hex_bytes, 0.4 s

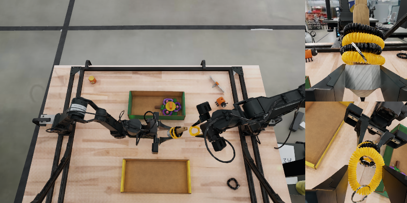R 166 816 236, -67 74 -4, -36 -29 89, 38. L 76 927 254, 100 4 -3, -3 0 -100, 36. Camera 1047, -1 91 41, 100 1 0

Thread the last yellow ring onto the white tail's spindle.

83D8867D379981686AFFF800800800800800800FFF
